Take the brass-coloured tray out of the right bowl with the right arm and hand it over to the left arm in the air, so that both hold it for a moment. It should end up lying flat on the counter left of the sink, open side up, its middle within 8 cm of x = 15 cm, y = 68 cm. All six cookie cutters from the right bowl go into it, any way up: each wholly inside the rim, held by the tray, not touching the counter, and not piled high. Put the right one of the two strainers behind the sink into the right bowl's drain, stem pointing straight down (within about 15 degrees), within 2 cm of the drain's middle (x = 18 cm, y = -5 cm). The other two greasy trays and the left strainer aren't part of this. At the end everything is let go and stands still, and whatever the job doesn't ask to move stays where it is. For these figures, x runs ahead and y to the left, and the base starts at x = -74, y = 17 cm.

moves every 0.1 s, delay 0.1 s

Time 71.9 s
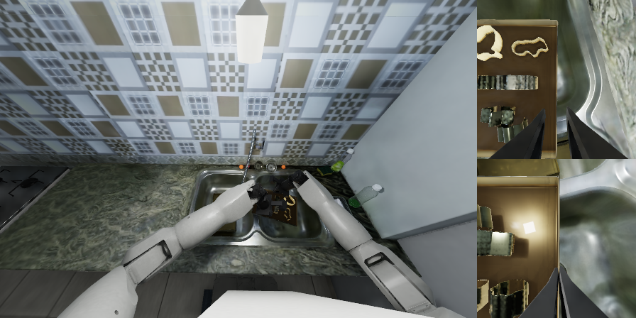C547 R560690353456589513528500596002e614634243 L545674314545589488472501404026e432633258 E500549

L515523492499501499500
L511518493
L508514496
L507512497
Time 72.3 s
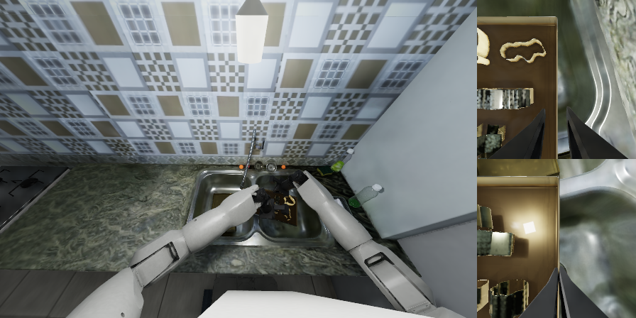C547 R560690353456589513528500596002e614634243 L549682313545588487472501404026e436635257 E500549

L507510496
L506508495
L505507496
L504507498
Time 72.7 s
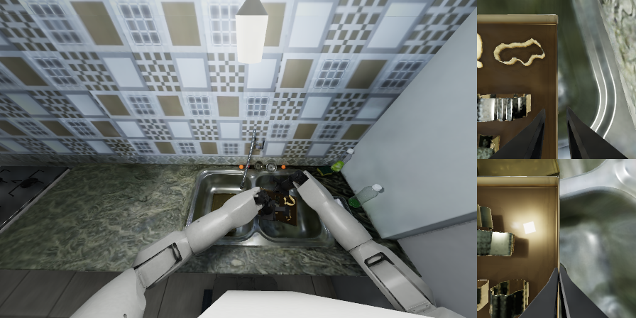C547 R560690353456589513528500596002e614634243 L551685312545588487472501404026e438636256 E500549

L505508497
L505508496e509505494
L505507496e508505494
L504504495499501500475
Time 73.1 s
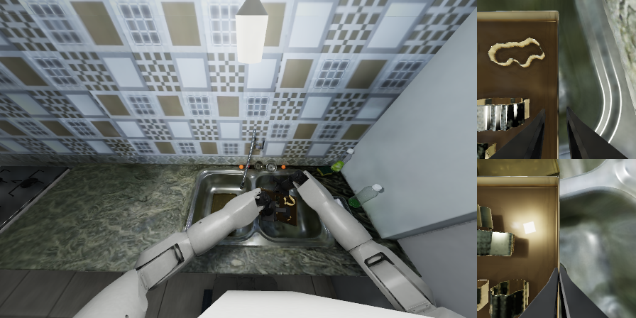C547 R560690353456589513528500596002e614634243 L552688311545589488471501404026e439637255 E500549

L502501498499501500475
L501500499500500500488
hold
hold
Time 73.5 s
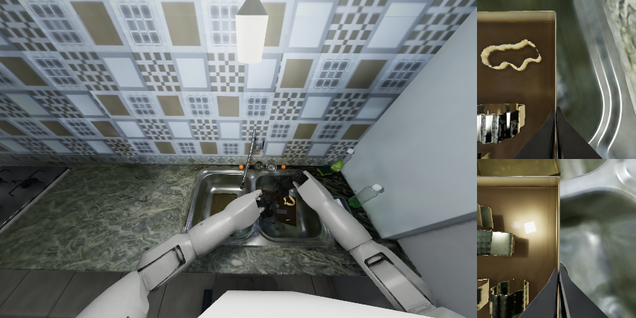C547 R559689353455589512528501596002e614634243 L553689311545589487471501404003e440638254 E500549

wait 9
R500501500500500500524
R500500500500500500524
R500501500500500500518
R499503497 L501498502
R499504496 L501498502
